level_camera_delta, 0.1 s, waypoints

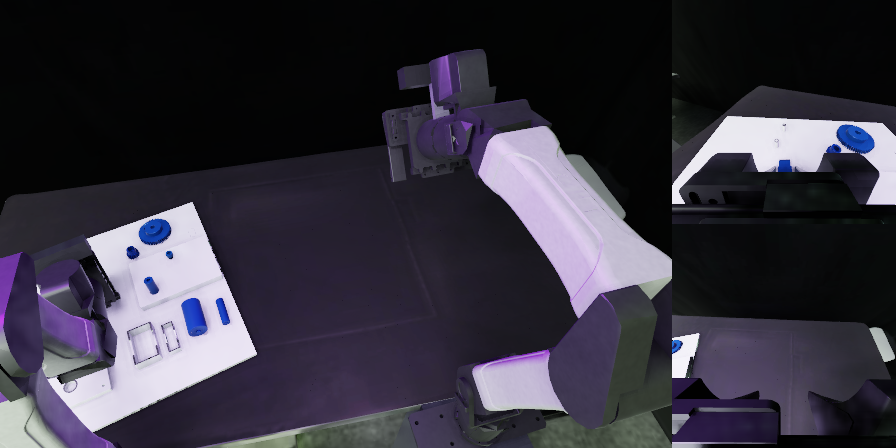R 130 497 517, -19 67 71, 97 1 25, 73. L -446 702 426, -50 35 79, 85 1 53, 27. Camera 719, 0 78 63, 100 0 0

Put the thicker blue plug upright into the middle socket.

R500500500500500500501 L500500500501500499481
